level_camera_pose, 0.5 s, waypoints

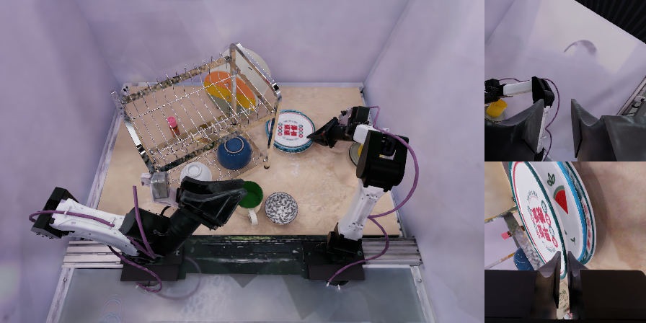R 285 897 620, -60 61 52, 50 79 -35, 6. L -10 495 220, 64 -56 53, 15 -58 -80, 35. Camera 955, 0 87 49, 100 0 0
R571724405440561552550579465006 L498624305564444553515442420035

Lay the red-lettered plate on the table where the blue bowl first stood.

R571718407437555555547583471000 L498624305565445552516443420036
